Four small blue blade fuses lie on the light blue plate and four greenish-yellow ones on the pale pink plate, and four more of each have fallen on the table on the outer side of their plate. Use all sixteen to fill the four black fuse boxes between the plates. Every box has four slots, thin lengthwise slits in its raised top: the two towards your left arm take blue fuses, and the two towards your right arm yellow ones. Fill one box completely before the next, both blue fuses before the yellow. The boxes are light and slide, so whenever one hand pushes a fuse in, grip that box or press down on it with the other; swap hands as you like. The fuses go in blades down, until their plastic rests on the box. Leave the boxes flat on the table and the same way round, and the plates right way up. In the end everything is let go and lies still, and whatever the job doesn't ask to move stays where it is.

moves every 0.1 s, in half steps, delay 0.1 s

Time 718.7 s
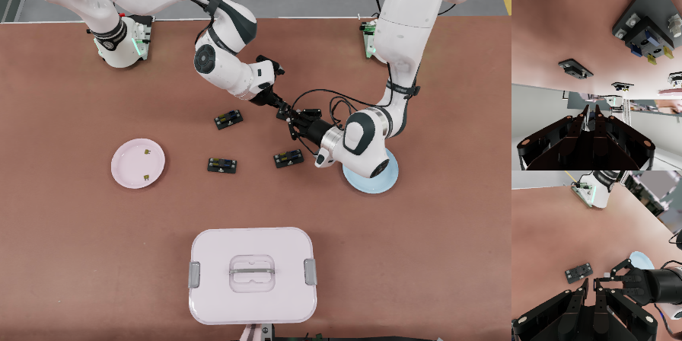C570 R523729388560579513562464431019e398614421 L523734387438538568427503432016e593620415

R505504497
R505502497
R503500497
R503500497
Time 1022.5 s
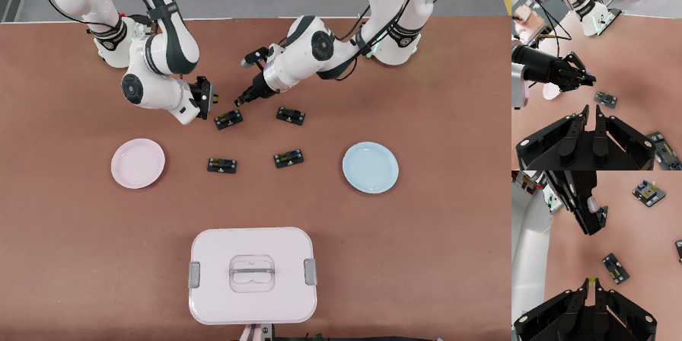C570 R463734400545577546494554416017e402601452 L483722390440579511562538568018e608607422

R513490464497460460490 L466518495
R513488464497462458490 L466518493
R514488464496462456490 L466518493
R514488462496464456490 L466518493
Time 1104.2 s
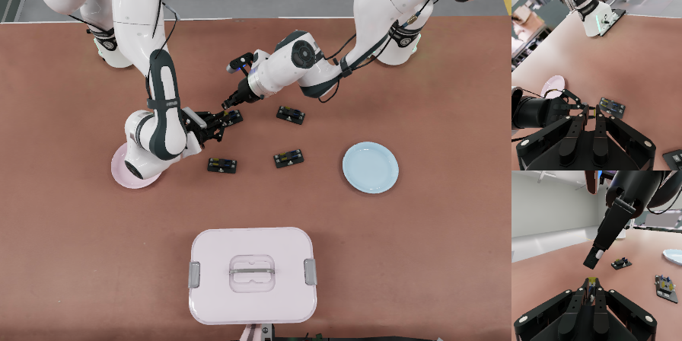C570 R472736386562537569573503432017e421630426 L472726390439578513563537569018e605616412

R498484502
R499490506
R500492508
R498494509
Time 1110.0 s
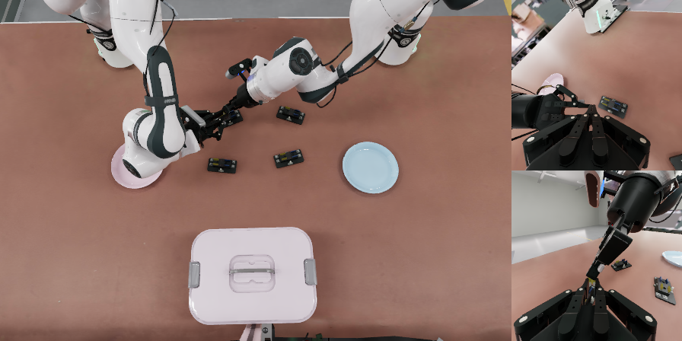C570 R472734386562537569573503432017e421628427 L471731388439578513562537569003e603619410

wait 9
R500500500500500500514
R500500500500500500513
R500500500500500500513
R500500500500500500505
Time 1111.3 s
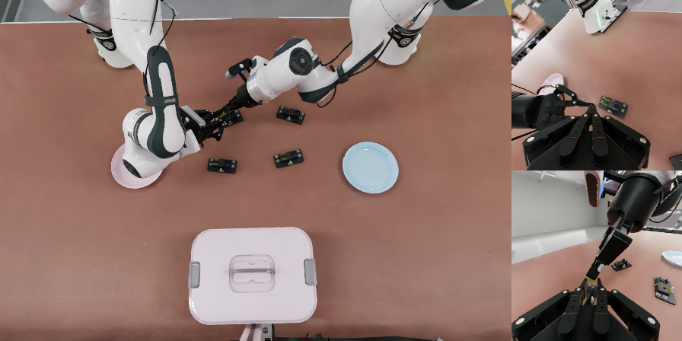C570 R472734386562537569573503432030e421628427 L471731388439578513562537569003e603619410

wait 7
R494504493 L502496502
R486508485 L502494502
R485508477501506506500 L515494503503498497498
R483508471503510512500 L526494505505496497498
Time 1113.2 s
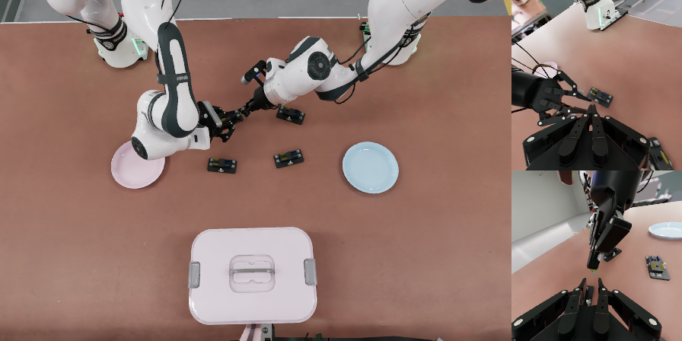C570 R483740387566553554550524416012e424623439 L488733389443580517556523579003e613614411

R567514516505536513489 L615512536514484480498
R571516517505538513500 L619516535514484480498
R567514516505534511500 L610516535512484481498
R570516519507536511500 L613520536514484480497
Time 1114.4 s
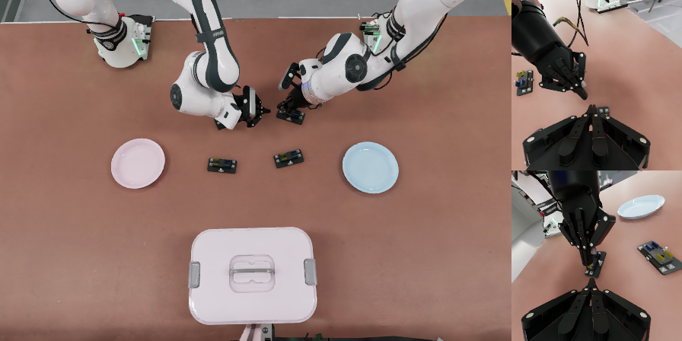C570 R510749396573564523497537407000e429621460 L518745397452584523542499591003e625609415

R536520498506526501500 L534522515506488482497
R534522496506526501500 L526516515507490484498
R531522493506526501500 L519508512505492487498
R529524493504526501500 L518504508503492487498
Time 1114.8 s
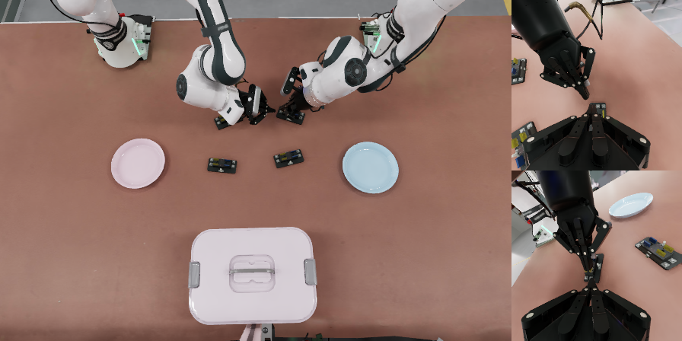C570 R513750397574565517486539409000e430621463 L520748398454586524538494592003e623609415

R529526493504526501500 L517502504504492489497
R527524494502520502500 L517500504502494489498
R525526494504520499500 L515498505502494491498
R527526492504520499500 L515496505502496491498
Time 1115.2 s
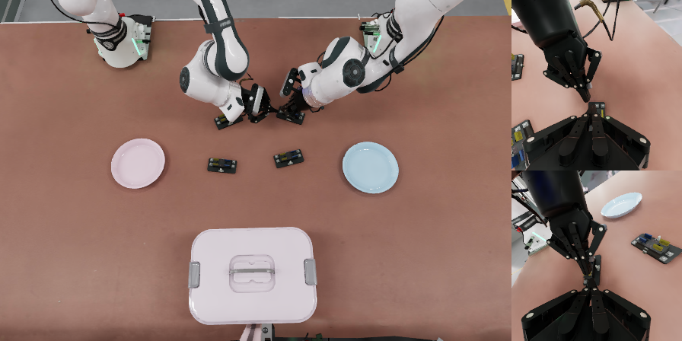C570 R515751398575565510476541412000e430621465 L521749399455586524537493593003e622610414

R522526489502516500500 L515494503502496491497
R520526489500510500500 L515494503502496491498
R518524488500506500500 L515494505500496492498
R518522488 L515494505500496492498
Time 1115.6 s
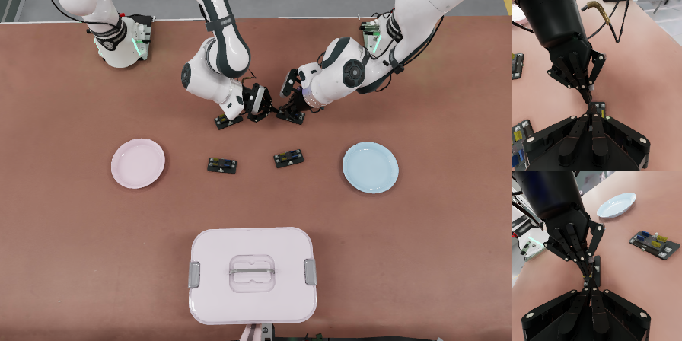C570 R516751398575565506470543415000e430622466 L521750399455586525536492593003e622610414

R518522488 L515494505500496492497
R518522488 L515494505500496492498
R518522488 L515494505500496492498
R518522490 L515494505500496492498
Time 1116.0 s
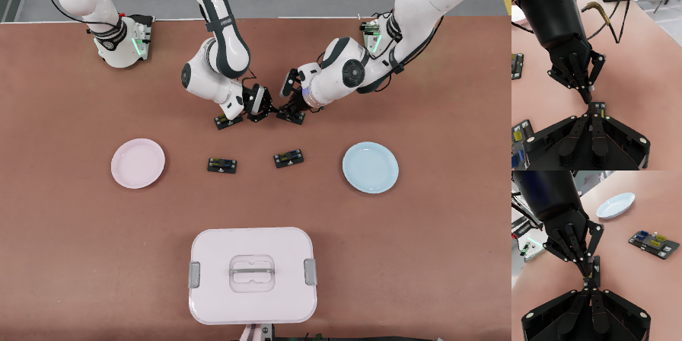C570 R516751397576565506469543415000e431623467 L521749399456586524536492593003e622609415

R515518493 L515494505500498492498
R509514496 L515496505501498494498
R505506497 L513498503
L511500504
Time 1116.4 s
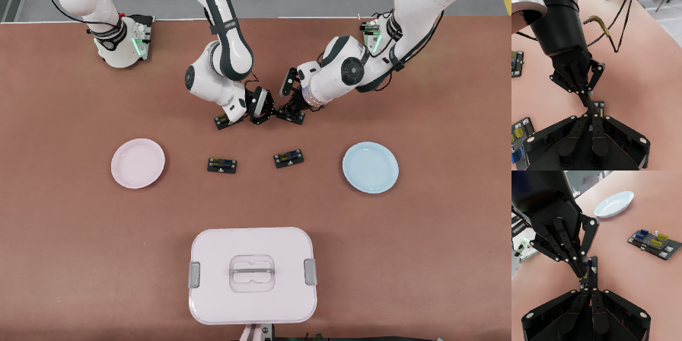C570 R518754396575566505469542415000e433625467 L521748399457587524535491593003e621608417

R500492500 L510504506
R500490500 L508504506
R500490500 L508506506
R498490500 L508504506
R498492500 L508504506
R498492500 L508504506
R498492500 L508504506
R498492500 L508504506
R498492500 L508504506
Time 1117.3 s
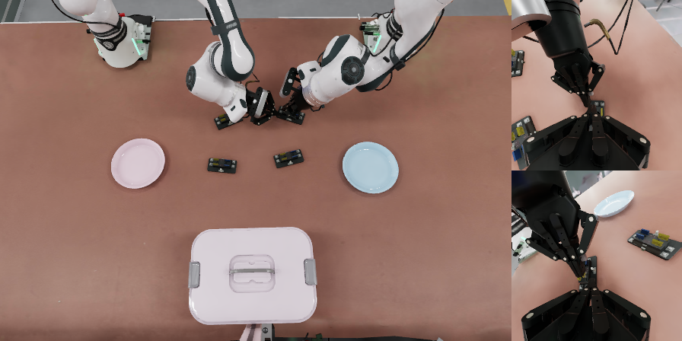C570 R518755396575566505469542415000e433626467 L522748399458587524534491593003e621607417

R498492500 L505504505
R498492500 L504502501
R498492500
R498492500
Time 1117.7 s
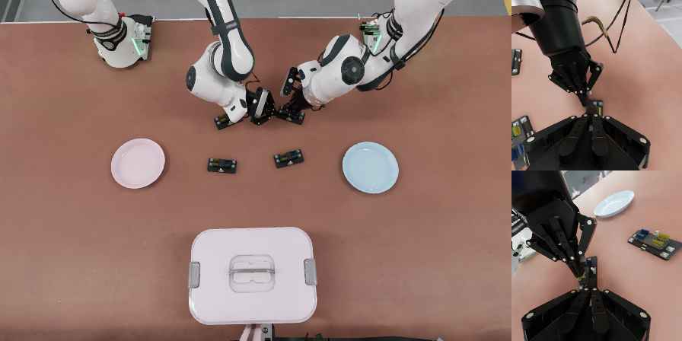C570 R518755396575566505469542415000e433626467 L522749399458587525534490593003e621607417

R496494501
R497494503
R497496503
R497496505
R497496505
R498502509500502500500 L500502502498502500498
R499508513 L501504504
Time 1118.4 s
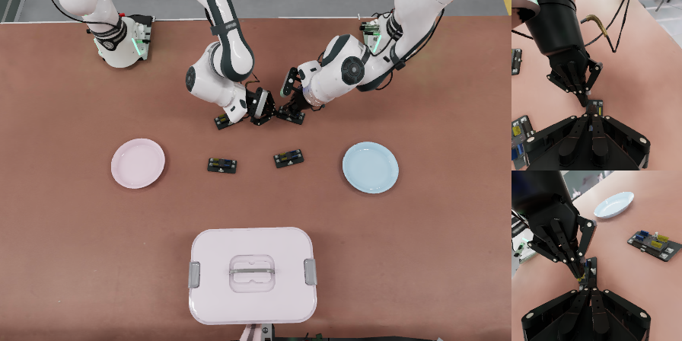C570 R519754396576565505469542415000e433626467 L522749399458588525534490593003e621607417

R499514513 L501506504
R496520511 L498508502
R494524508 L498508498
R491528504 L496508499
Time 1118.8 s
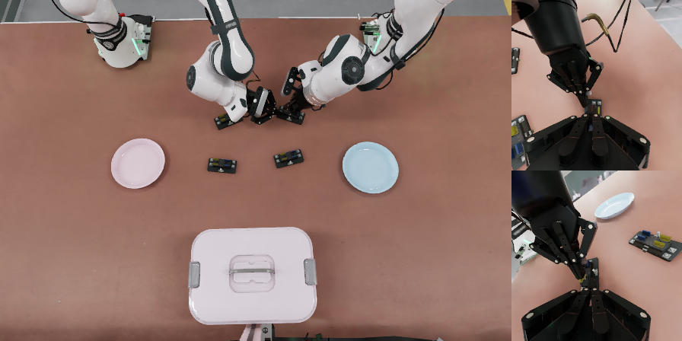C570 R519754397576564504468543416000e433626468 L523749400459588525534490593003e621607417

R493528504 L496508499
R493526504 L494510499
R495522505 L492510500
R497518505 L492510500
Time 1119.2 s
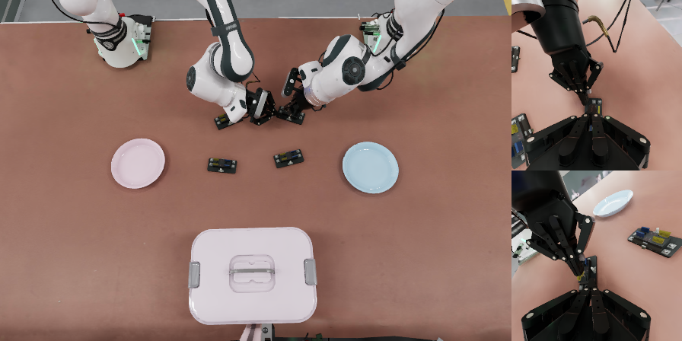C570 R519756397576565504467543416000e434627468 L524750400459588525534490593003e621607417

R499514504 L490510500
R499512504 L490510500
R498510502 L490510500
R498510502 L490510502
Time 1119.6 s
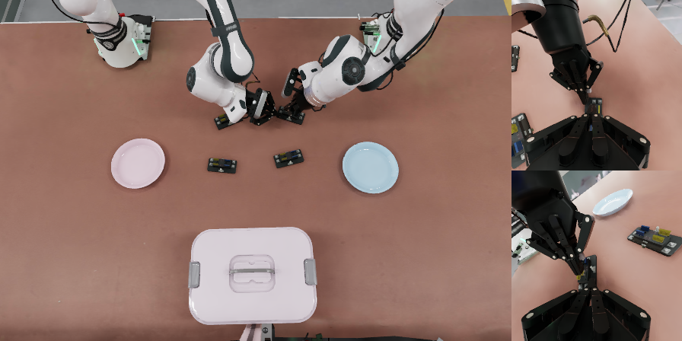C570 R518757397576565504467543416000e434627468 L524750400459588524534490594003e620608417

R498510502 L490510502
R498510502 L490510502
R499508504 L490510502
R498508502 L490510500
R498508502 L488510501
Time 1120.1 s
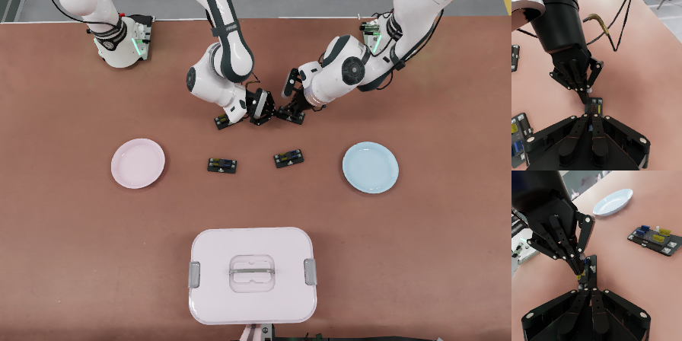C570 R518757397576565504467543416000e434627468 L524751400459588524534490594003e620608417

R498506502 L487508499
R498506502 L487508497
R498506502 L487506495
R498506502 L489506498
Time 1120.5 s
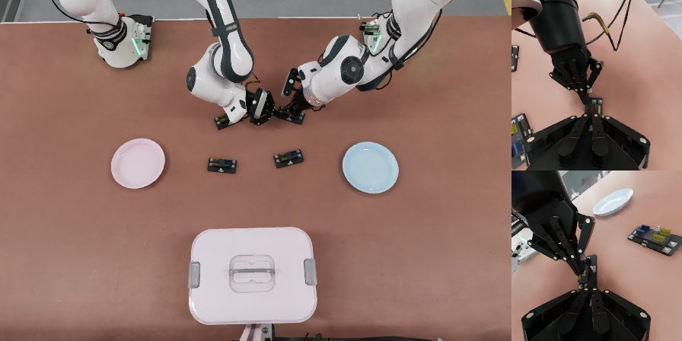C570 R518757397576565504467543416000e434628468 L523751400459588523534491594003e619608417

R498506502 L492506500
R498504500 L492508502
R500504500 L495510503
R500504500 L493512504
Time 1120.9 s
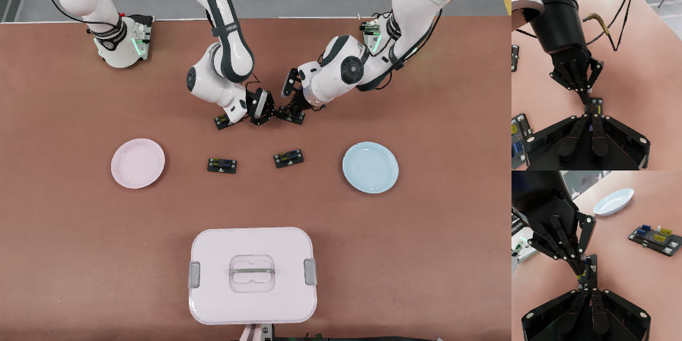C570 R518757397576565504468543415000e434628468 L523751400459588523534491594003e619608417

R500504500 L492514502
R500504500 L492516502
R498504500 L492516500
R500504500 L492516500
L492516502
L492516502
L492516502
L492516502
L492516502
L492516502
L492516502503504503498
L492516502503504503498
L492516502503504503498
L492516502503504503498
L492516502503504503498
L492516502
L497502503503504503498
L501488504503504503498
L501484504503504503498
L499480504503504503498
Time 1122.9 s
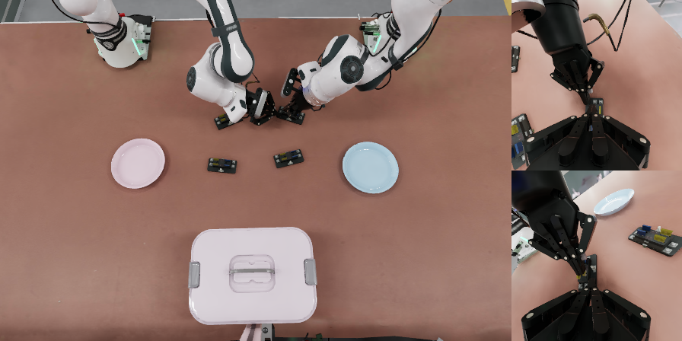C570 R518757397576565504468542415000e434628468 L523751399459588523534492594003e619608417

L499480504
L497480505
L499484504
L499488504
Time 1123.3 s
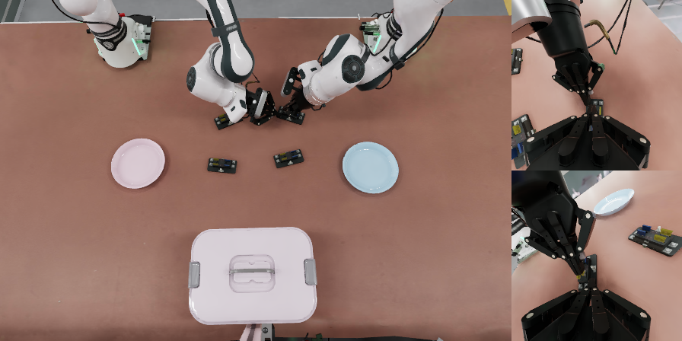C570 R518757397576565504468542415000e434628468 L523750399458588523534492594003e620608417

L498492502
L498494502
L498494502
L498494502
L498494502
L498494502
L498494500
L498494498
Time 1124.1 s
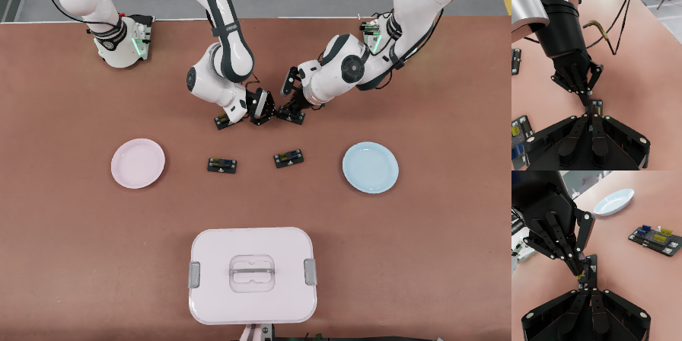C570 R518757397576565504468542415000e434628468 L523750400458588524535491593003e620607417

L497494497
L497494497
L497494497
L497494497
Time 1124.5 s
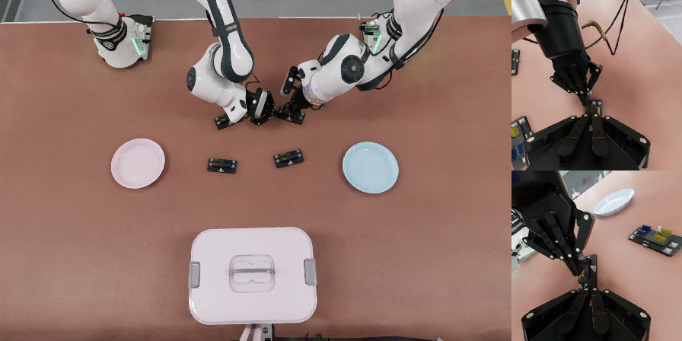C570 R518757397576565504468542415000e434628468 L522749400459588524536491593003e621607417

L497496497
hold
hold
hold
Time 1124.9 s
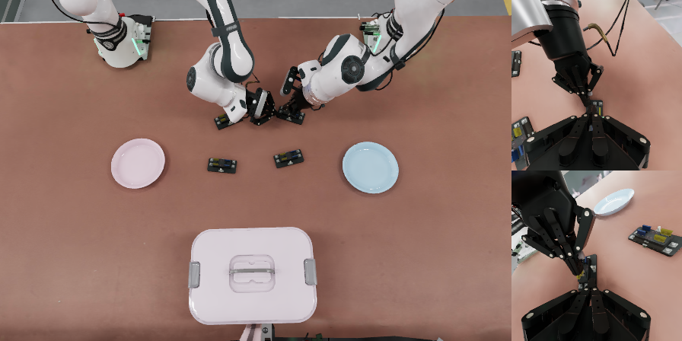C570 R518757397576565504468542415000e434628468 L522749400458588524536491593003e621607417

hold
L500504502
L498506502
L498508502
L498510502
L498512502
L498514502
L498516502
L500516502
L498516502
L498516502
L498516500
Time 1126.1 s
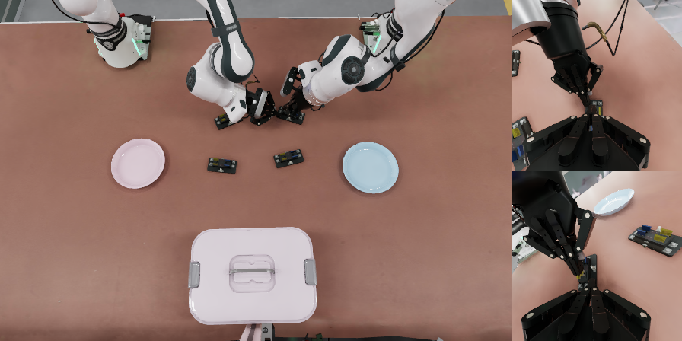C570 R518757397576565504468542415000e434628468 L522749400458587525536491593003e621608417

L498516500
L496516501
L496516501
L496516499
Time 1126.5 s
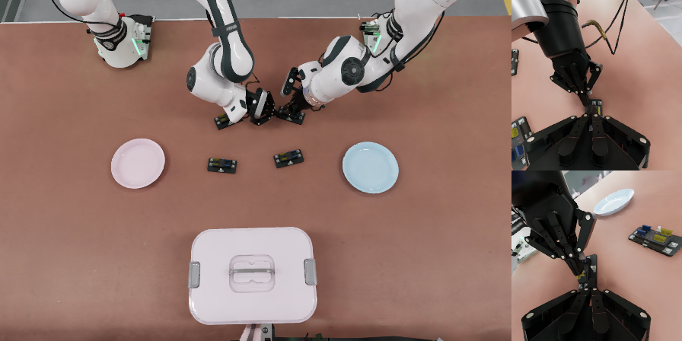C570 R518757397576565504468542415000e434628468 L523750400459588525536490593003e621608416

L496514499
L495514497
L493514497
L493512495
L490512494
L488512492
L488512492
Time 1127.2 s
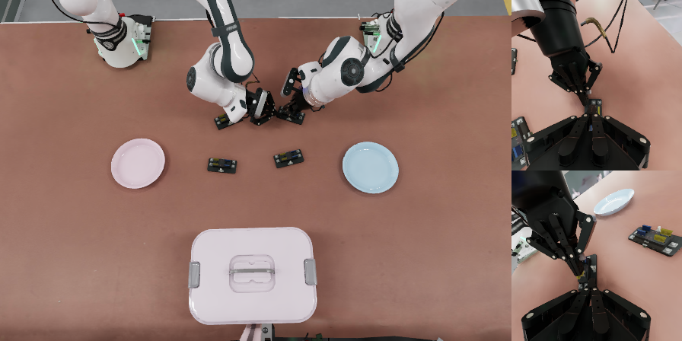C570 R518757397576565504468542415000e434628468 L523750400459588525537490593003e621608416

L491512496
L494512501
L498512502
L499514504
L498516502
L498518500
L498520498
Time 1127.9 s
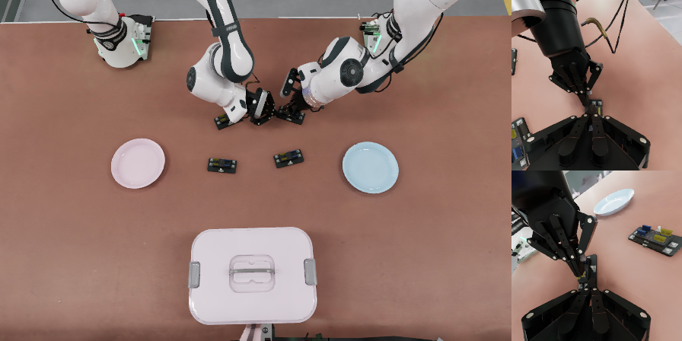C570 R518757397576565504468542415000e434628468 L523751400459587526537490593003e621609416

L496520499
L496518499
L496516499
L496516499
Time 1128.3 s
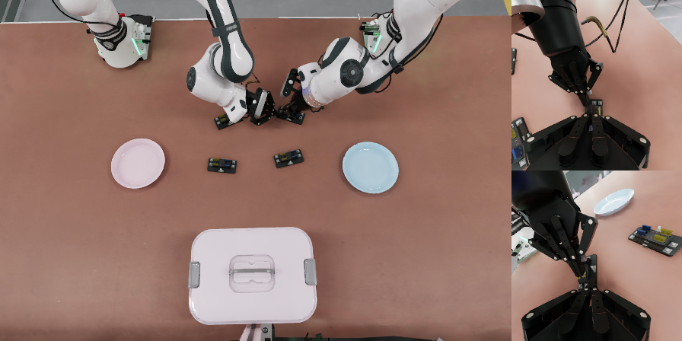C570 R518757397576565504468542415000e434628468 L523751400459587525537490593003e621609415

L496516499
L496516499
L496516499
L498516500
L498516500
L500514502
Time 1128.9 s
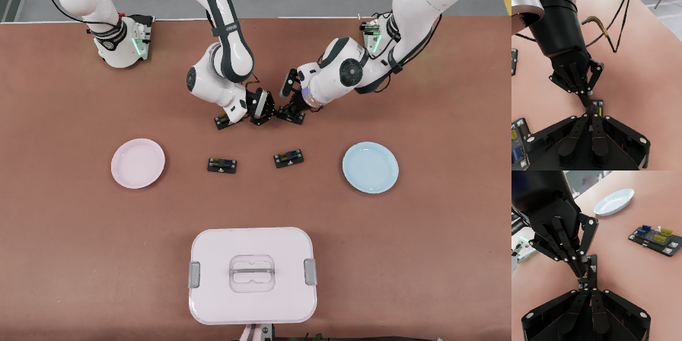C570 R519757397576565504468542415000e435628468 L522752400459588524536491593003e620609415

L498508502
L498504502
L498504502
L498504502
L498504502
L498504502
L498504502
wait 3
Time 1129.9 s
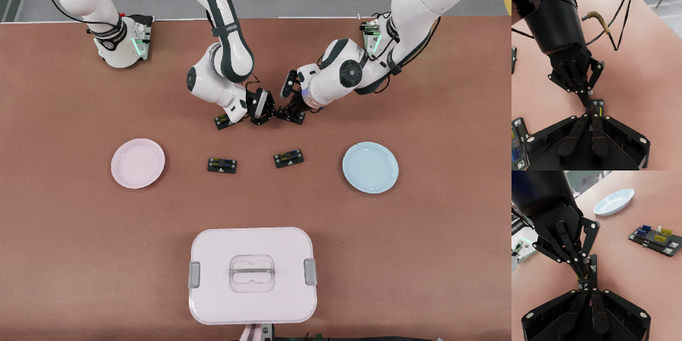C570 R519757397576565504468542415000e435628469 L522753400458588524536491593003e620610414

hold
R500498500 L500498502
R500494500 L500492502
R500488500 L500492502
R500480500 L500492502
R495474503 L500492502
R489466507 L500492502
R483462506 L500492502
R479458507 L500494502
R475454506 L502494502
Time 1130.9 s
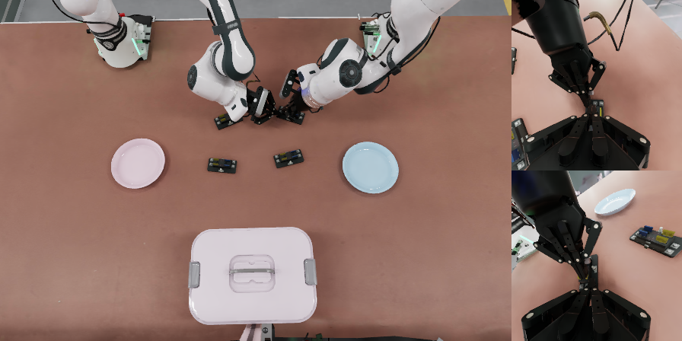C570 R519757398575566504468541414000e434628470 L522753400458588524536492593003e620610414

R473452508 L504496499
R474450510 L504494499502498500514
R474448512505502497500 L506494499502498500507
R476446513505502497500 L506488499502498500507
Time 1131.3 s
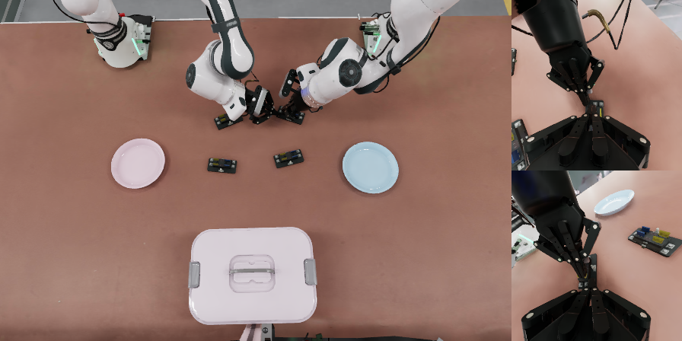C570 R517756398575566503468540414000e434627471 L522752400458587524536492593008e620610414

R474444514505502497500 L506484499
R478444513505502497500 L507480503
R480448513507502496500 L511476504
R481452515507500496500 L515472505
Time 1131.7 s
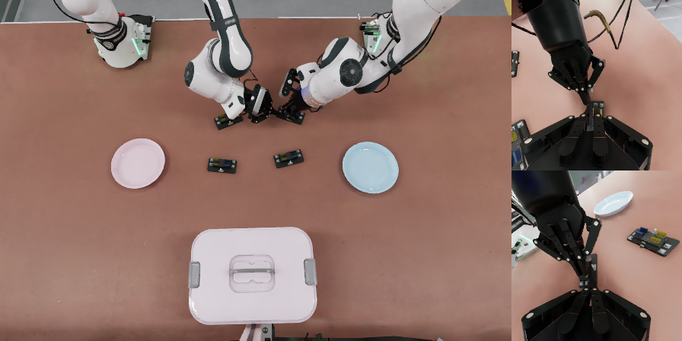C570 R516755398575566502467539414000e433626472 L521750400457587525536492593010e621610414

R482454512507500496500 L520470506
R482456512507500496500 L524468505
R482454512505500497500 L526468505499498494500
R482454512505500497500 L528474504498498492500
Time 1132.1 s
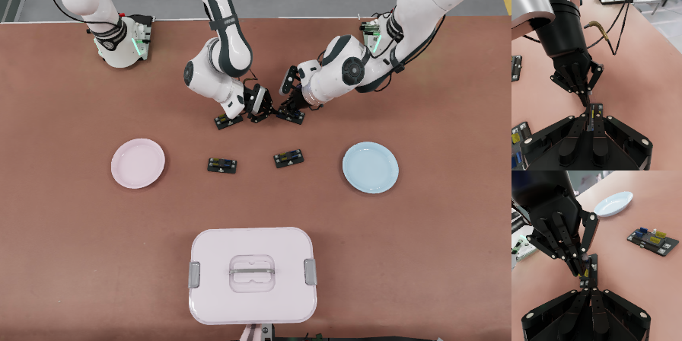C570 R516755398575566502467540414000e433626472 L520747401455586526537491592010e624609415

R482454512505500497500 L531480499498498492500
R482456512507500496500 L534486496498498492500
R482456512507500496500 L538490494498496492500
R489456513507500496500 L539490491498496492500
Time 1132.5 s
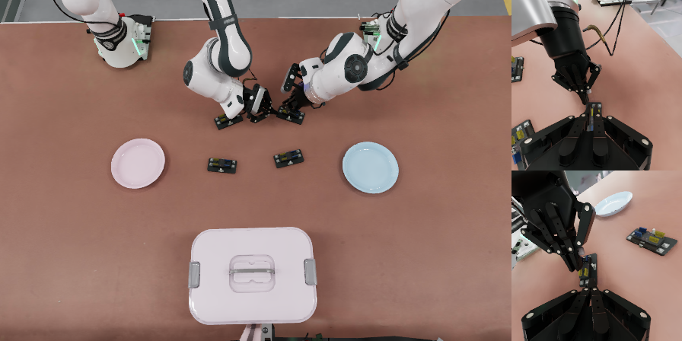C570 R515755398574567502467540414000e433625472 L522745400456586526537491592010e625607417

R493456514505500495500 L536492494498498492500
R497458513505498495500 L530492495498498492500
R497458513505498495500 L524492499499500494500
R496460511505498495500 L520492500497500495500
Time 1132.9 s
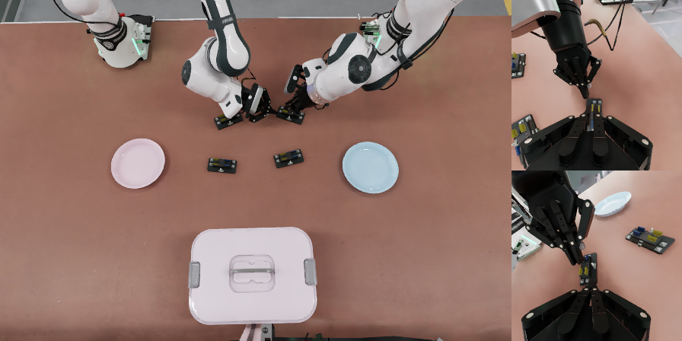C570 R514754398575567502467540415000e432625472 L524745399456586526536491593010e626607418

R496460511505498495500 L518494500497500495500
R496460511505498495500 L520494500497500495500
R496460511505498495500 L520494500497500495500
R496460511505498495500 L520494500497500495500
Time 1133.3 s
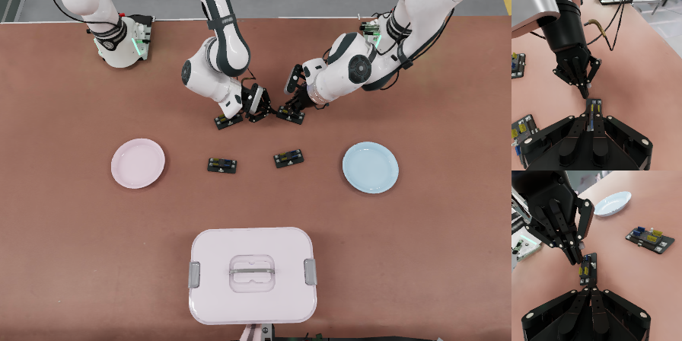C570 R514754398574567502467540415000e432624471 L524745399456586526536491593010e626607418

R498460511505500495500 L520494500497500495500
R503464512505500495500 L520494500497500495500
R504472509 L518494498497500495500
R506482507 L514494497
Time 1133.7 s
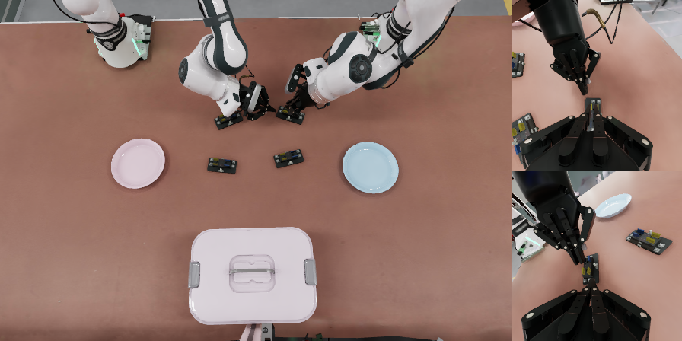C570 R513750399575566503467542415000e430621471 L525745400457587526536490593010e626606419

R507490505 L507496496
R507492503 L503496497
R509492502
R509492502
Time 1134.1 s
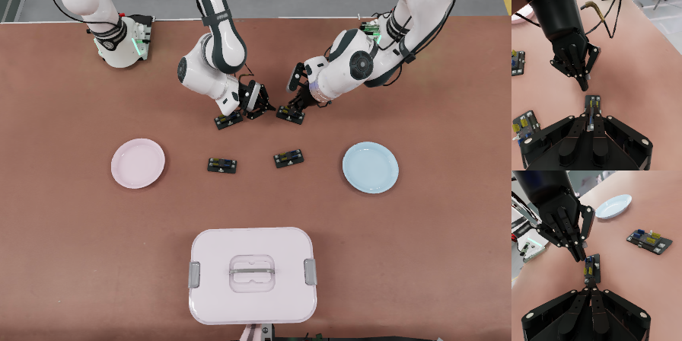C570 R513750399576565503467542415000e429621471 L527744400459588524536491593010e625604421

R509492502
R509492502
R509492502
R508492500
R506492501
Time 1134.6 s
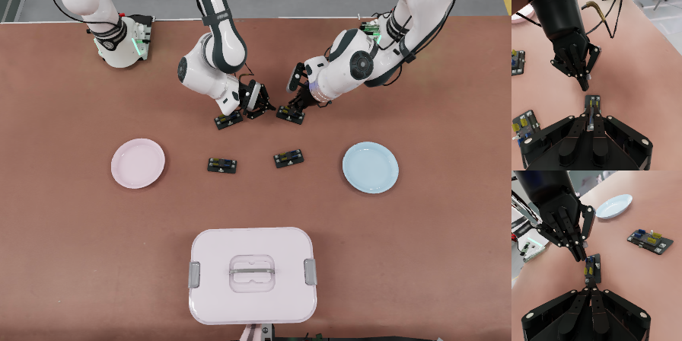C570 R513750400576565503468542415000e429620471 L527744400459588525536491593010e625604422

R506494499
R504496499
hold
hold
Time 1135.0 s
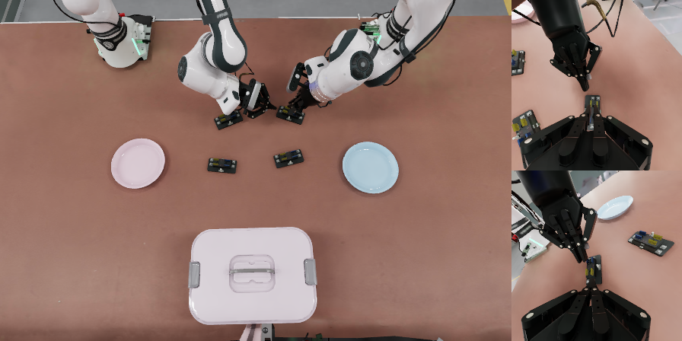C570 R514749399576565504468542415000e429620471 L527744400458588525536491593010e626604422

hold
R500488498 L500488498
R495476497 L500476498
R477458497 L505456495
R458446497 L514442491
R425436496502502500540 L531424481498500498540
